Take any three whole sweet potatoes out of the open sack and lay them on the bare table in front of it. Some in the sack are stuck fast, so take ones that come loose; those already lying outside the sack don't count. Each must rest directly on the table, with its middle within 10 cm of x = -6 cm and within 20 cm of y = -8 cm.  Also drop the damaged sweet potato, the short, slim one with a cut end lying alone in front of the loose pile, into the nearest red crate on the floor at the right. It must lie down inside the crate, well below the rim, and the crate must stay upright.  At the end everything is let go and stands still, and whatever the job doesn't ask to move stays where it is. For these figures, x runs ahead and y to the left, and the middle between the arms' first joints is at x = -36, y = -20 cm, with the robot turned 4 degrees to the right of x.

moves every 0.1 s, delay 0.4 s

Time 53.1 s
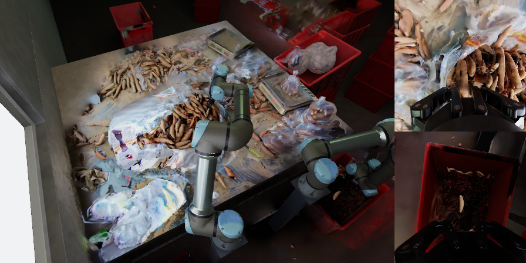C552 R790915443499600500435500576061 L521782522486599509449500414029

L504476497
L506469495
L507463492
L508461489
L508463488
L508468488
L504482493
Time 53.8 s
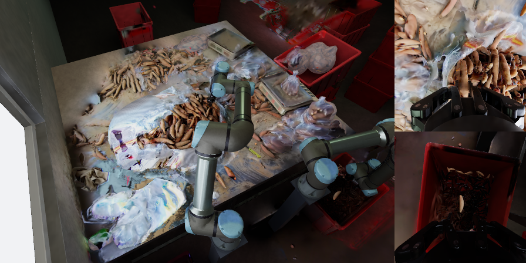C552 R790915443499600500435500576061 L522773521486599509449500414029

L502491497
hold
hold
hold
hold
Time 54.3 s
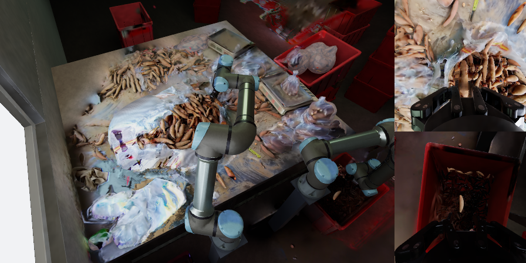C552 R790915443499600500435500576061 L525762517486599509449500414029

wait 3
L506499490
L511499480499501499490
L519499465498502498490
L522499459498503498490
L529500447497504497490
L532501441497505496490
L535503434496507495490
L535504432496508495490
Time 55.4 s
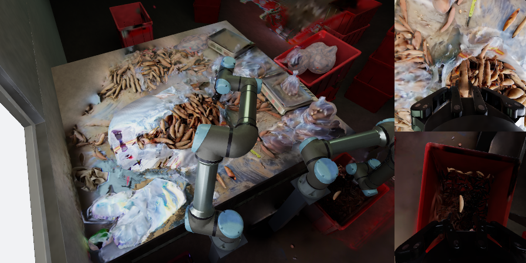C552 R790915443499600500435500576061 L530761506487599507447500415029

L535508431495508494490
L535511431495508494490
L535517432495508494490
L535521433496508494490
L533529436496507494490
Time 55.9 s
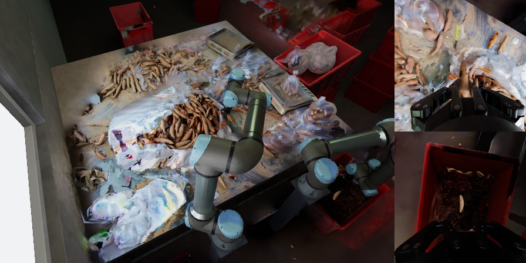C552 R790915443499600500435500576061 L545762477495600502438499421029

L531534438496507495490
L527545444496507496490
L525553449496506496490
L519563461497504497490
L515566470498502498490
